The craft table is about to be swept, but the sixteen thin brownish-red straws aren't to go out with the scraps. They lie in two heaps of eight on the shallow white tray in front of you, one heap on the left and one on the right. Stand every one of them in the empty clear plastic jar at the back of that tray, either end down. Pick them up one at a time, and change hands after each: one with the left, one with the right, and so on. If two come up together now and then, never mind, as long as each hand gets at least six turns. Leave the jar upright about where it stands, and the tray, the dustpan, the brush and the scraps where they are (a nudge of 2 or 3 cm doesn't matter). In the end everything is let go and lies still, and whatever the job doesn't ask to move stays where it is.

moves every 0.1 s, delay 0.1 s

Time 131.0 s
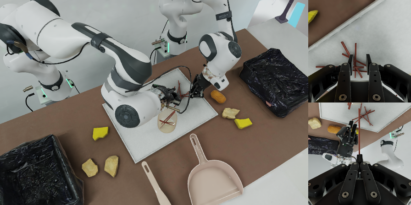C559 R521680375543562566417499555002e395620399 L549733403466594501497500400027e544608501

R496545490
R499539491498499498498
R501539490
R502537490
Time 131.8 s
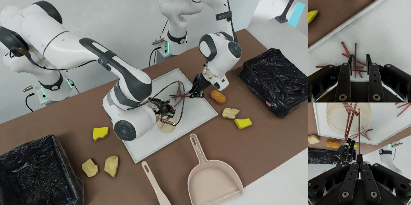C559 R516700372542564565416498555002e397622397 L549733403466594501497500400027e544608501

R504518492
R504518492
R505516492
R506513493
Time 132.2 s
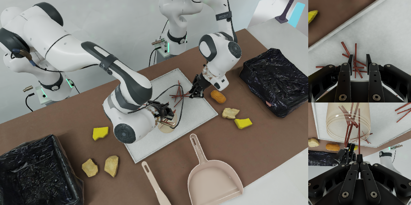C559 R516704371541564565416498555002e397623396 L549733403466594501497500400027e544609501

R506512493
R506512493
R505513493
R505511493501500497498
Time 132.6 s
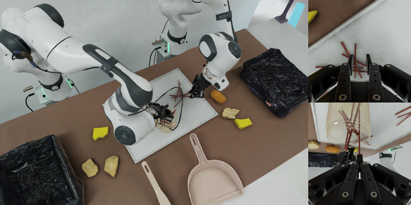C559 R515707371541564565416498555002e398624395 L549733402466594501497500400027e544609501

R506509494501500497498
R507506494501500497498
R507504494500500497498
R507503494500500497498
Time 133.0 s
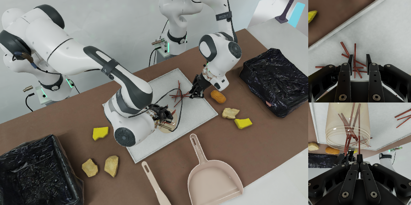C559 R515708371541564565416498555002e398624395 L549733402466594501497500400027e544609500

R507503494500500497498
R507503495
R507501497
R507499498
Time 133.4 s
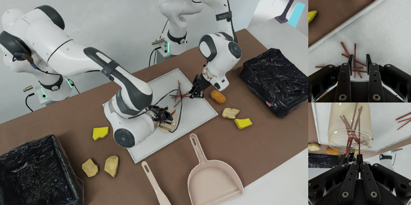C559 R515710369542564565416500555002e398625394 L549733402466594501497500400027e544609500

R506497499
R505497500
R502498500
hold
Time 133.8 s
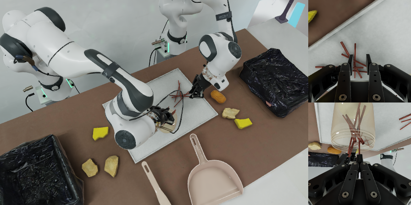C559 R517710369543563565416500555002e399626393 L549733402466594501497500400027e544609500

hold
hold
R499500501501500500520 L498498499498508498492
R499500501501500500520 L496497498496516496492
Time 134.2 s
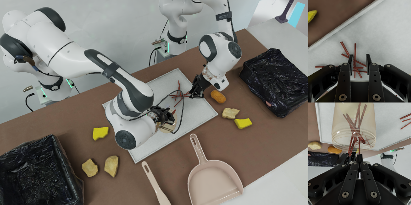C559 R517709369543563565416500555002e399626393 L548733402466594501496500400026e543609500

R495492501496497498520 L494495496494527494493
R491485502492494496508 L494495496493534492500
R481478503482487491500 L494495495493538492500
R470473504473481488500 L494496496493540492500
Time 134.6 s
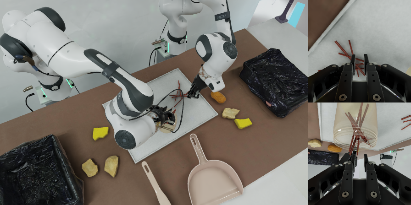C559 R517708369543563564415506552022e398625394 L546731401470595503473495404019e543609500

R458477506466475487500 L495498496494541492500
R449483509462472487500 L495499496495542492500
R444492511461470488500 L495500495496542492500
R442500512461468489500 L495500495497543492500
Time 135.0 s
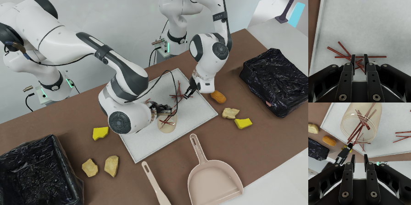C559 R510701368540574554408532524022e392618401 L542730399479598505438491422019e541609500

R442507511462467491500 L495500495498543493500
R442511510462466492500 L495500496499543493500
R443514510463464494500 L496500496501543493500
R444516509464463496500 L496500496502543493500
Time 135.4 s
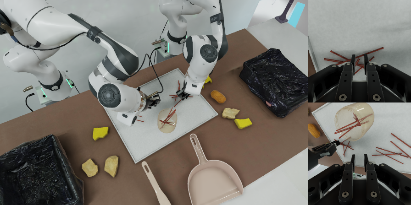C559 R496703370534587536415544472022e382610413 L538730396489599509409494459019e540610497

R445519509465462498500 L496500495503543494500
R446521508466462499500 L496500494503542494500
R446525508468462501500 L497501494504542494500
R446528508469462503500 L497501494505542494500
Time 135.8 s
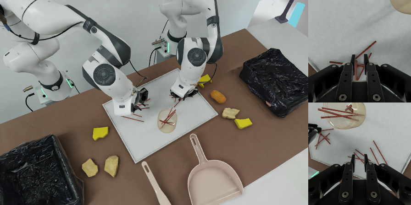C559 R486708371527594521433533434022e376606420 L535730395497599512400498494019e538611494

R448534508471464504500 L497501494506543495500
R449539507473466505500 L497501494507543495500
R455542507479473504500 L497503493508541495500
R460543506485480504500 L497504493508540496500
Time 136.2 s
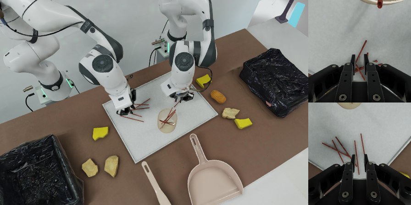C559 R474720372519598503461511409022e371605426 L532731393506599515406501535019e537612491

R470535504490488502500 L497505493507531496500
R478527503493493501500 L499507493506524497500
R487515501495495500500 L503504495504515497500
R492508500496496500500 L506501497503509497500
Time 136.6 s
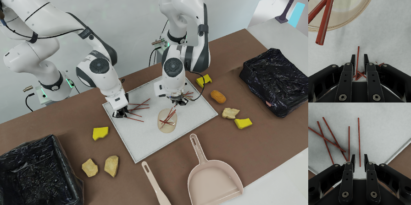C559 R466731374517599498471503404022e371605426 L528734391512598517420499560019e536614487

R495503500496497500500 L509498499502506497500
R496501500497498500500 L509496500502505497500
R496501500497498501500 L509495501502504497500
R496501500497498501500 L509496501502504497500
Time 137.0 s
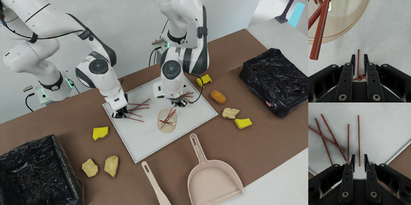C559 R466733374517598497472502404022e371605426 L528734390514597518423499563019e535615485

R497500500 L507497500501503498500
R497500501 L504498500
R498499501 L502500500
R498498500 L502500501
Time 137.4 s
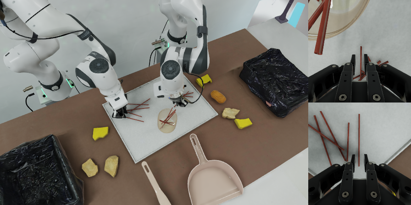C559 R465733374517599496475500403022e371605426 L530733390516597519424500566019e535615485

R498497499
R499497499
R499497500
R499497500
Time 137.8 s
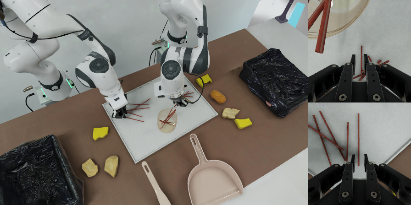C559 R465733374516599495474500403022e371605426 L530733391516597519425500566019e536615485

R499497501
R499498501
hold
hold
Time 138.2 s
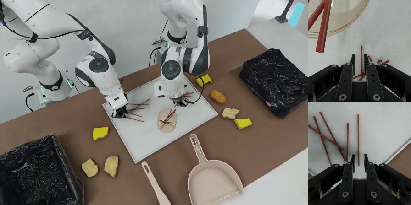C559 R465733373517598495474499404022e370604427 L530733391516597519425500566019e536615485

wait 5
L499505501
L498509501
L498513501
L498514500
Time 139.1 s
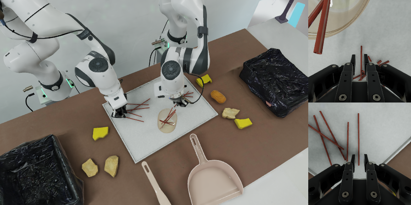C559 R465733374517598495474499403022e370604427 L530734391516597519425500566019e536616485

L499512499
L499510498
L499509498
L499508498
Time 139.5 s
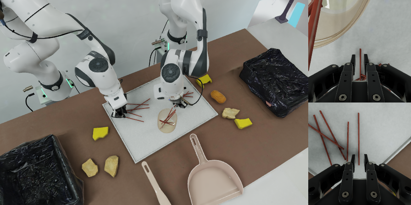C559 R465733374516599495474500403022e370604427 L530737391516597520425499566019e536616483

L500507499
L500506499
L500506499
L500505498
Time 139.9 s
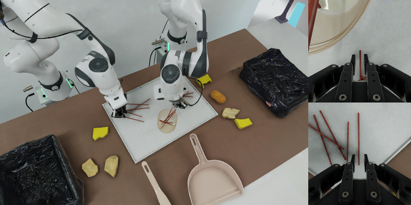C559 R465733374516599495474499403022e370604427 L530738391516597520425499566019e536617483

L500505498
L500505498
L500506498
L500506498
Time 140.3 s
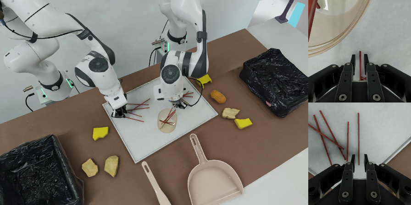C559 R465733374516599495474499403022e370604427 L530739391516597520425499566019e536617482

L500506498
L500505498
L500504499
L500504499
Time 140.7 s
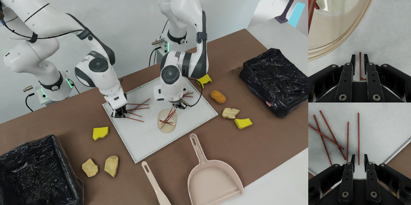C559 R465733374516599495474499403022e370604427 L530739391516597520425499566019e536617482

L500504499
L500504499
L500503500
L500503501
L500503501
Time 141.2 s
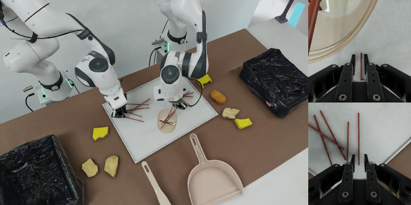C559 R465733374516599495474499403022e370604427 L530739390516597519425500566019e536617482

L500503501
L500503501499499500481
L500503501499499500481
L500503502499499500483
L501503503
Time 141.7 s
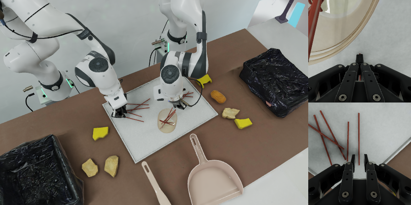C559 R465733374516599495474499403022e370604427 L529739390516597518425500566002e536617482

L501503503
L501503503
L501503503
L501503503
L501503503
L501503503
L501503503
L501503503
L501496502
L501490502499499501498
L500477502493499507498
L499465501487500512498
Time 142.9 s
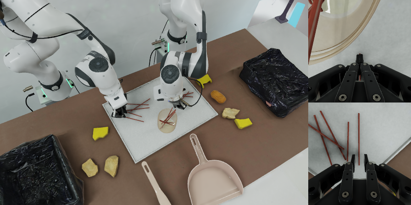C559 R465733374516599495474499403022e370604427 L530739389515597517424501565002e536616484

L498451503483501518498
L497440507481502521498
L495432508480504522498
L493430507480505523498
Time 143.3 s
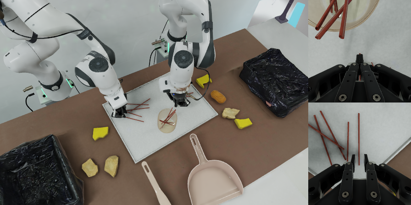C559 R465733374516599495474499403022e370604427 L529730386500600501424499565002e538612493

L489428503482508524498
L487428499484511523498
L484429492485513523498
L481430487486515524498
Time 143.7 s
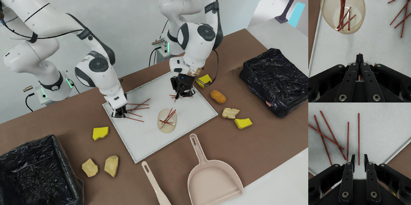C559 R465733374516599495474499403022e370604427 L528711385477596484429495571002e538607508

L476433481485517525498
L473434474484519526498
L469439467482519526498
L466443461481518526498
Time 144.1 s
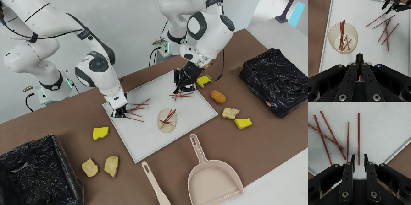C559 R465733374516599495474499403022e370604427 L523694381454585475442492581002e539606511

L462452452481517525498
L459460444481516524498
L459470441484514520498
L460476441486511516498
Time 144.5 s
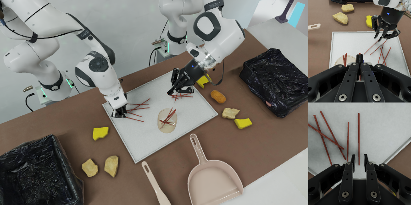C559 R465733374516599495474499403022e370604427 L514683368431566469456495589002e541608503

L465480449489509512498
L468480458491507510498
L475479472493506508498
L482478482494505506498
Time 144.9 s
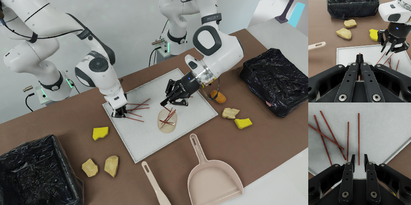C559 R465733374516599495474499403022e370604427 L508684358426560469459497591002e541611493

L486477489494504505498
L487477492495504505498
L487478493495504505498
L487479494495504505498
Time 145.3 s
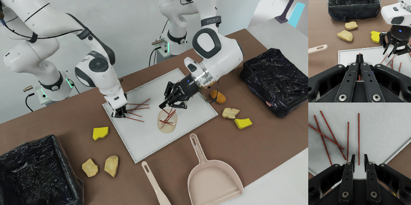C559 R465733374516599495474499403022e370604427 L507683356425559469460498592002e541612491

L490483494496503504498
L494490495497502503498
L498496497
L500501498
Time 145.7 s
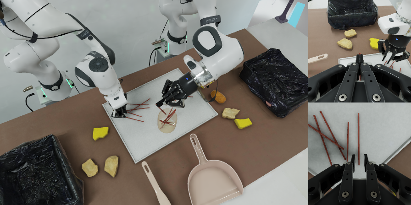C559 R465733374516599495474499403022e370604427 L504678355422555469463500593002e541612491

L501502499
hold
hold
hold
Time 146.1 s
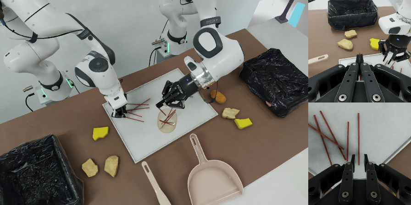C559 R465733374516599495474499403022e370604427 L504679354422554469463500593002e541613490

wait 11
R498501501 L502508502
R497502502 L504516503501500499498
R495506503 L507529505
R493509504 L509540505501500498498
R493513504 L511547504
R494515503 L512549503
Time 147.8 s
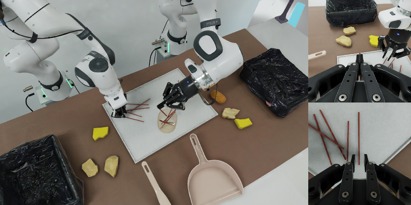C559 R464733374516599495474500403022e370604427 L505684355422555470464499593002e542613489

R497515502 L511548502
R499514500 L511543501
R499512500 L509533500
R499510500 L508527500
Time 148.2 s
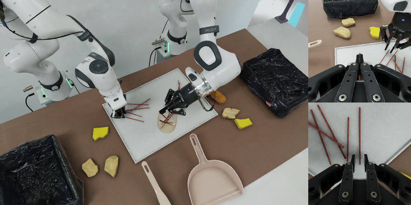C559 R463736375515599496474500403022e371605426 L508697356422556471464498593002e542615486

R499508500 L507523500
R499507500 L507521500
R499506500 L506517500
R499506500 L505516500
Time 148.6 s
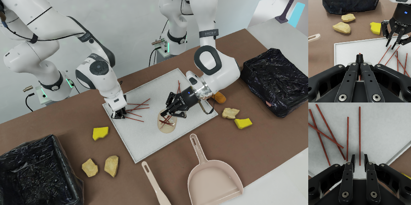C559 R463737375515599496474500404022e372605425 L509702357422556471464498593002e543616484

R498506500 L505515500
R498506500 L505516500
R498506500 L504515500
R499505500 L504514500
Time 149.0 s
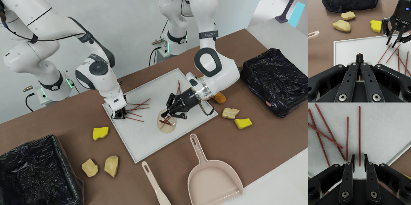C559 R463738375516599496474500404022e372605425 L510705357422556471464498593002e543617483

R500503500 L504513499
R500502499 L504511499
L504509499
R500501499 L503508499
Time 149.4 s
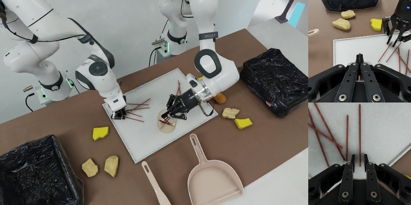C559 R463739375517599495474500404022e373605425 L510707357422556471464498593002e543617482

R500502499 L503507499
R500502499 L502506500
L500504500
hold
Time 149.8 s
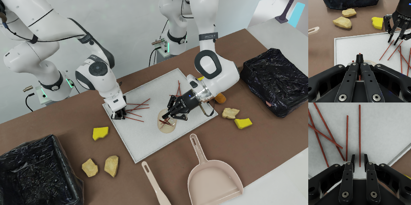C559 R463739375517598495474500404022e373605425 L511708357423556470463499593002e544617482

hold
hold
hold
hold
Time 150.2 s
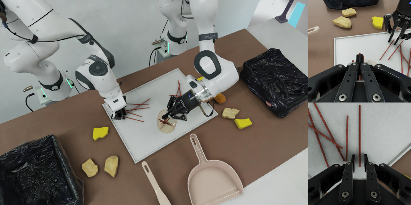C559 R463739375517598495474500403022e373605425 L511709357423556470463499593002e544617482

hold
hold
R499502500501500500478 L500499500500500500519
R499502500501500500478 L500499500500500500519
